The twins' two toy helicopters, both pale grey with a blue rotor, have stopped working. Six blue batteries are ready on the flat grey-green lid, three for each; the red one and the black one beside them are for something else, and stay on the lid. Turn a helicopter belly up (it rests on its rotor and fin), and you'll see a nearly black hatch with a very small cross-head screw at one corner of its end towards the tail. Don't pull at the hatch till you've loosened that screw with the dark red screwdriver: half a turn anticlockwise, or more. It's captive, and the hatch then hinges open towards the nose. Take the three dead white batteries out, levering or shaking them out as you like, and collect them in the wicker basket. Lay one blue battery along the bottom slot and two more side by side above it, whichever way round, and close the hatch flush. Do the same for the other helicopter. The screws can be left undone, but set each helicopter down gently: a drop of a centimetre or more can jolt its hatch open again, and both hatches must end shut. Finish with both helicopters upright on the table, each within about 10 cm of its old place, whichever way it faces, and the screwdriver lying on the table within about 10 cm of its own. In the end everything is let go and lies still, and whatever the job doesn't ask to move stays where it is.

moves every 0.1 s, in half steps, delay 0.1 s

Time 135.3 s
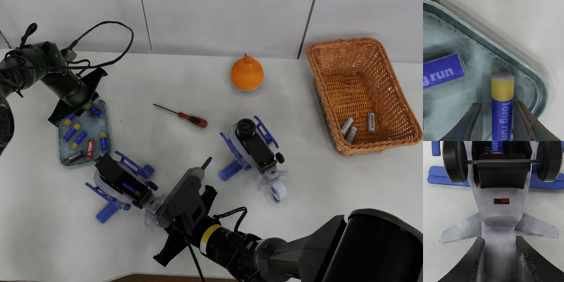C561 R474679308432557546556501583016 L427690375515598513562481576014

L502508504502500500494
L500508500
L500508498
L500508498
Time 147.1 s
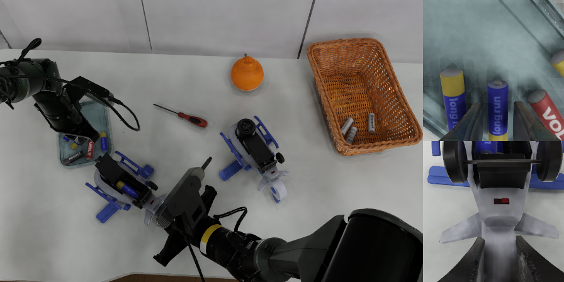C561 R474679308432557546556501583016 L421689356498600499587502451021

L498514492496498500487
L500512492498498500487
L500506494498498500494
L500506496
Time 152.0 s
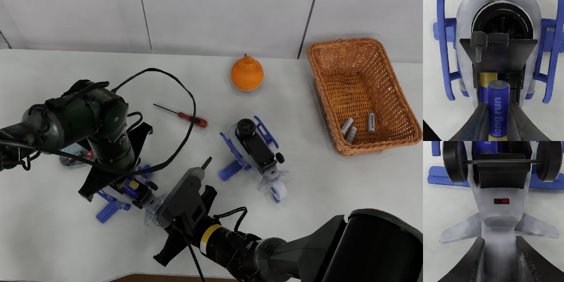C561 R474679308432557546556501583016 L459662319499600496555504584013

L502498504
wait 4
L502506500
L506514500
L506520500
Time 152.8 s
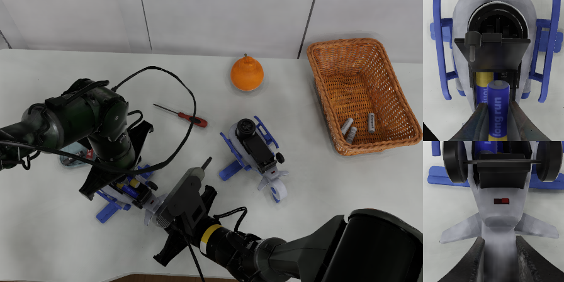C561 R474679308432557546556501583016 L459662319500600497554502584013

L504524496498502502500
L502528494
L500530490
L498524490
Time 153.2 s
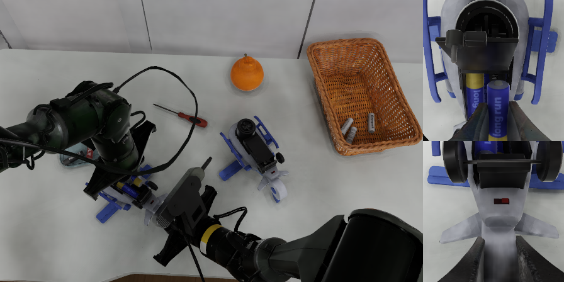C561 R474679308432557546556501583016 L460664320500600498554501584013

L496518490
L496514492496502502514
L496512492496502502508
L496512490
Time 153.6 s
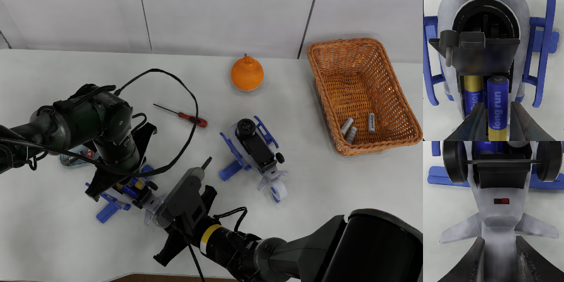C561 R474679308432557546556501583016 L460665320501600498554501584023

L496512490
L496510492
L498506496
L500504498
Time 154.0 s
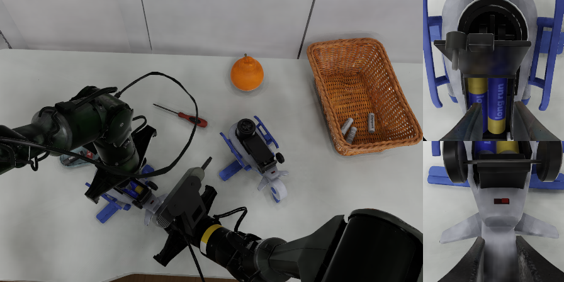C561 R474679308432557546556501583016 L460666319500600497554503584021

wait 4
L500484500
L500470498
L500460500
L500452500
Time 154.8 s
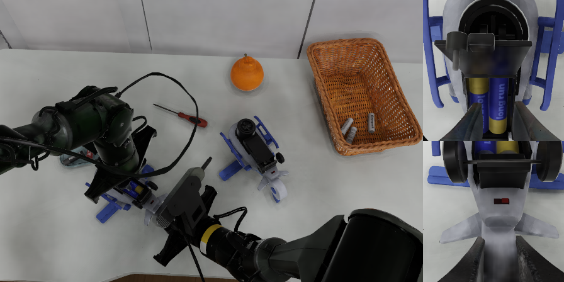C561 R474679308432557546556501583016 L460665319500600497555503584021

L500462500
L500476498
L500484498
L500488498
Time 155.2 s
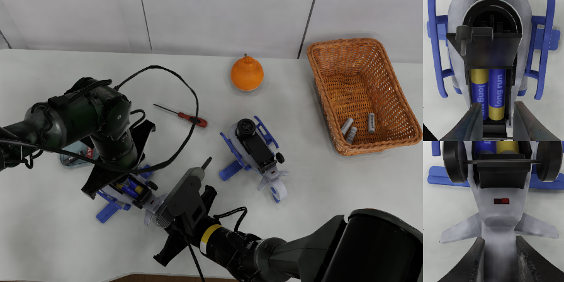C561 R474679308432557546556501583016 L460662319499600497555503584021

L500488498
L500488500
L502490500
L502492500
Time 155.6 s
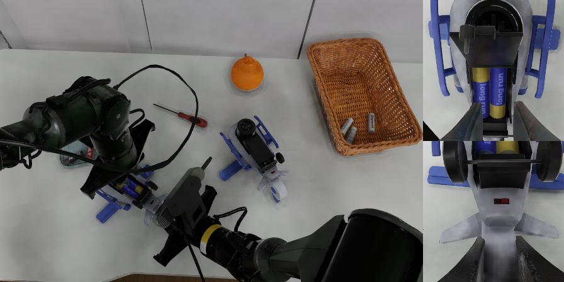C561 R474679308432557546556501583016 L460660319499600497555503584021

hold
hold
hold
hold
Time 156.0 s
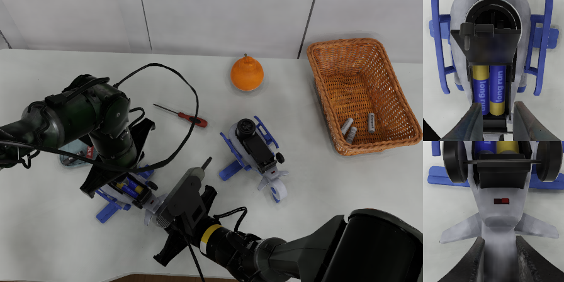C561 R474679308432557546556501583016 L460660319499600497555503584021

L492474500506500498490
L482448503510500496490
L459442516512500495491
L439448529510500496500
L424470545
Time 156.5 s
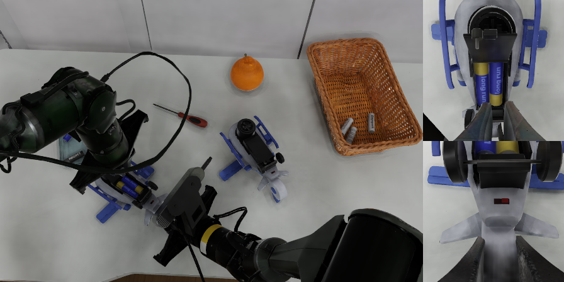C561 R474679308432557546556501583016 L455651321502600503555496583006

L418488554
L434516543
L453540530
L479558517
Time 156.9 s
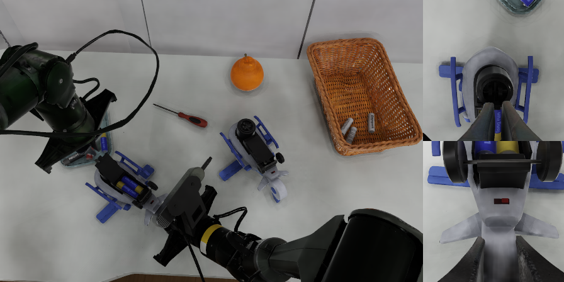C561 R474679308432557546556501583016 L443651328502600504555496583005

L492566510
L498550506
L500530504
L522514489
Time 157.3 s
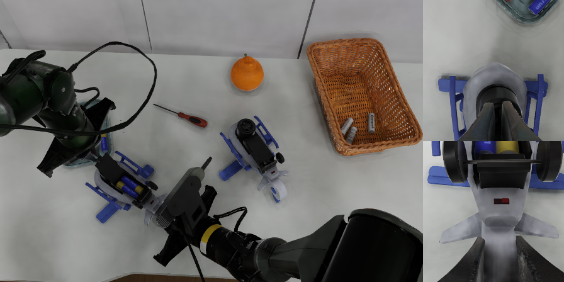C561 R474679308432557546556501583016 L443657329502600503556496583005

L545510472
L566510457
L576510449
L576522449
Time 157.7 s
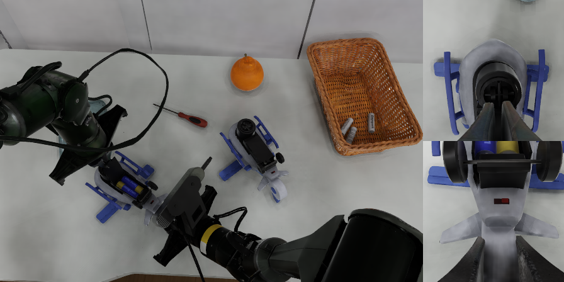C561 R474679308432557546556501583016 L451658323503600502556496583005

L570532451
L554538464
L543544472
L525542485
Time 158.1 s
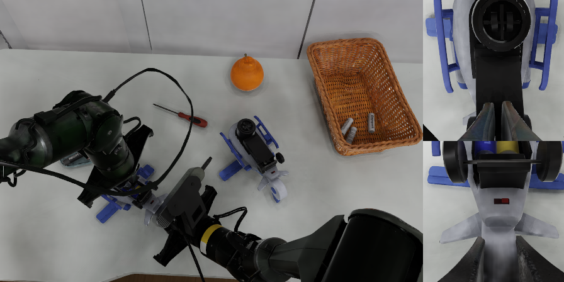C561 R474679308432557546556501583016 L461662316503600503556496583005

L512542493
L504538498
L500536500
L500528500
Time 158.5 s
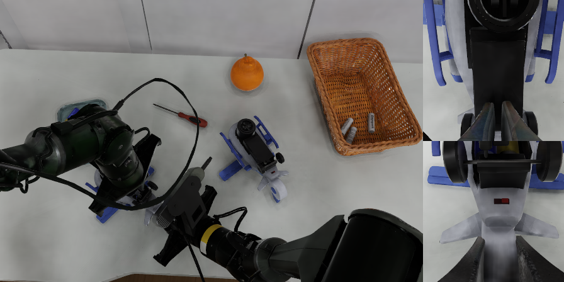C561 R474679308432557546556501583016 L463666315503600503555495583005

L498522500
L498516500
L498514500
L496516500
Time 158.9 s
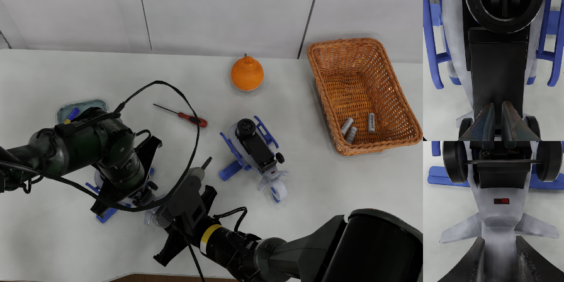C561 R474679308432557546556501583016 L463667315503600504555495583005

L496516500
L498498500
L496480498
L496466498
L498454498
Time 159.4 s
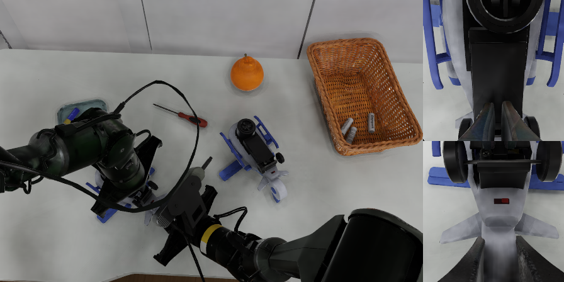C561 R474679308432557546556501583016 L463666315503600504555495583005

L500458500
L500470500
L500482500
L500484500
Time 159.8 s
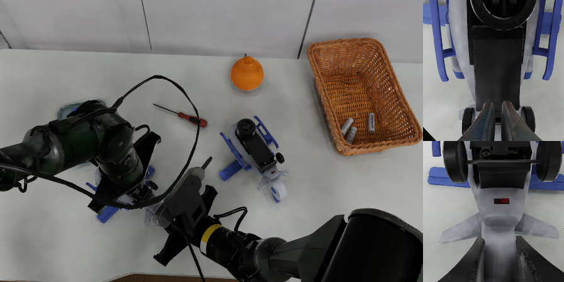C561 R474679308432557546556501583016 L463663315502600503555496583005

L500484500
L500484500
L500486502
L500492502
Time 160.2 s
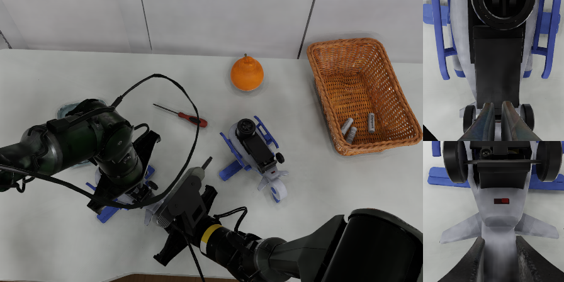C561 R474679308432557546556501583016 L463662315503600504555495583005

hold
hold
hold
L495480514503506484509
L487458529507510468509
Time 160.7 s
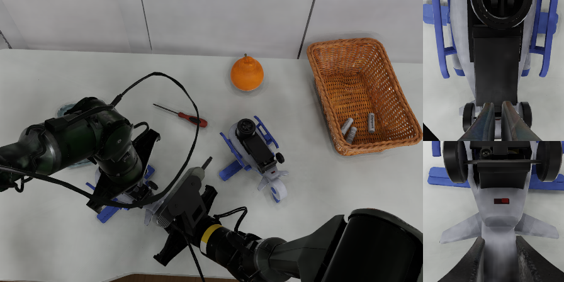C561 R474679308432557546556501583016 L463661316504600504556495583009

L484434545516516449518
L486420555525520439514
R494474502504500504490 L502420554533524434522
R488450505506500510490 L516426549537528434515
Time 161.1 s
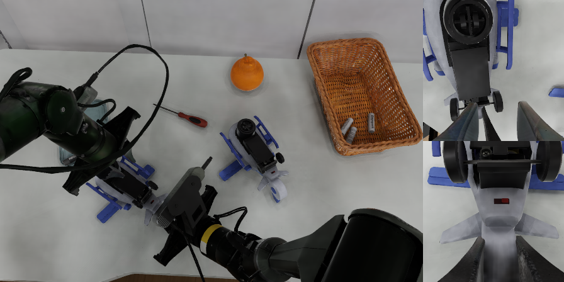C561 R474679308432557546556501583016 L459649323534593511557470576034

R488428509511500514490 L536440536535528434519
R486408511513500519490 L549450526535530434513
R525416523505512520490 L557458518533528436515
R562426537495524520490 L559464513533524436510
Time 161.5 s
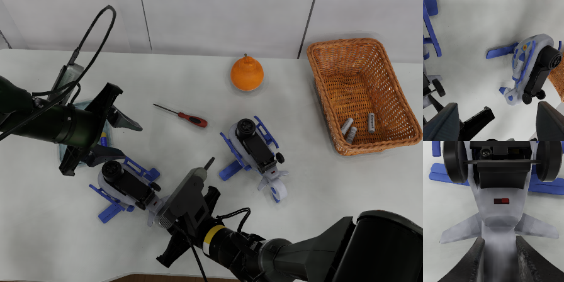C561 R477678307434559546557501582016 L466639328567571520551436558057

R568420553485538533490 L549476514530516449509
R557414562480548547490 L535480514526508457505
R535406561479552559490 L519490511515502475500
R521404557479554565490 L506498508505500486500
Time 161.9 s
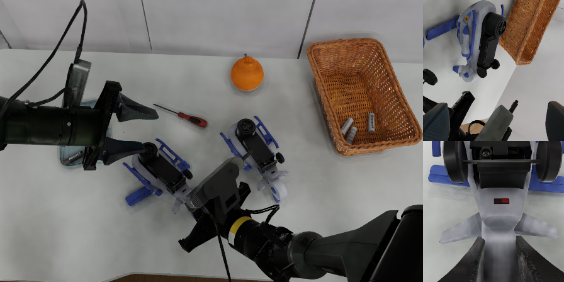C561 R491674313440561552574517566016 L473635330584549523537417543066

R511398558481554569490 L502504504500498494500
R507394558483554573490 L500506500
R503390558485552575490 L500508500
R498386556487550577490 L500508500
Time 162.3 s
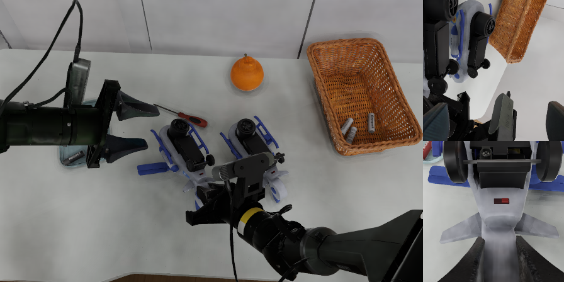C561 R495670318442556559581546536016 L473635331585548524536416542066

R494382552489548579490 L500506500
R492376552492546580490
R488372551496544582490
R484366549498542584490
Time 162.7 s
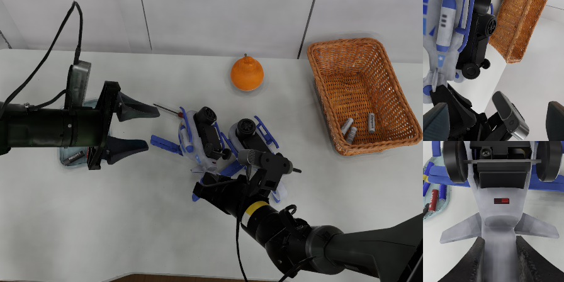C561 R497665322445551566570571503016 L473636331585547524534417543066

R480360547500540586490
R476354545502538590490
R470348539504534592490
R465342534506532592490
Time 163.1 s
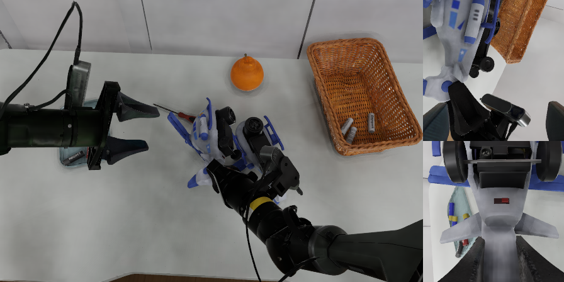C561 R499661325448545573541588476016 L473636331585547524534417543066

R461342524506528592490
R459344516506526594490
R454350502504520592490
R452354490502516592490
